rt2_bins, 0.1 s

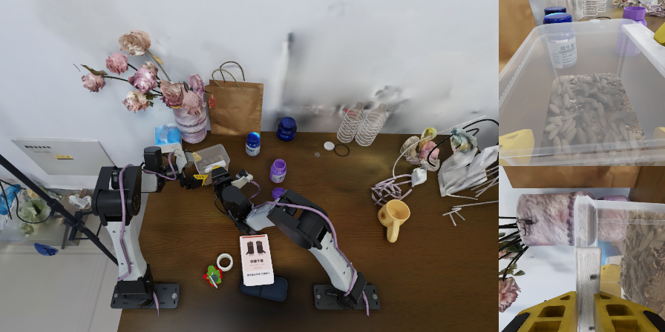R 402 114 115, 92 40 -3, -2 -2 -100, 9. L 435 173 73, 36 -90 -24, -93 -37 -1, 81. Camera -141 16 977, 54 -2 -84, 0 -100 3

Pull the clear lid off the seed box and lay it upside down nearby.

0 128 128 132 124 129 128 255 128 128 128 128 128 128 148
